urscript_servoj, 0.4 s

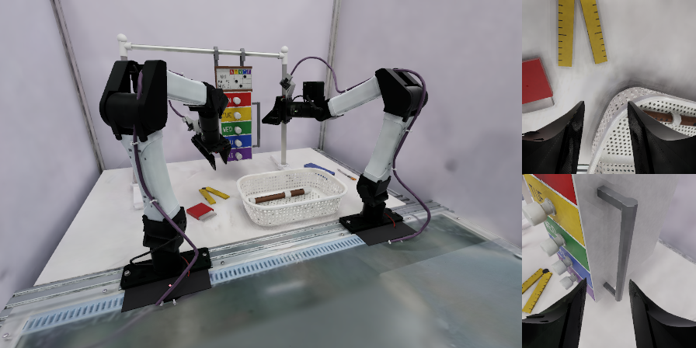R joints 17 81 53 25 -28 -2, 402 -100 270, 70 71 -5, 71 -70 0, 40. L joints -34 84 71 -50 -13 -55, 288 123 153, 49 -6 -87, 35 -90 26, 40. Camera -499 243 456, 86 -30 -40, -33 -94 0
servoj([0.2977, 1.4094, 0.9193, 0.4374, -0.4940, -0.0265]) # right
rq_move(141) # right
servoj([-0.6005, 1.4744, 1.2419, -0.8666, -0.2295, -0.9668]) # left
rq_move(141) # left

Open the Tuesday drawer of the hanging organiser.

servoj([0.2652, 1.4576, 0.9865, 0.4619, -0.5279, -0.0037]) # right
rq_move(140) # right
servoj([-0.7290, 1.4250, 1.2631, -0.6189, -0.4576, -0.9924]) # left
rq_move(140) # left
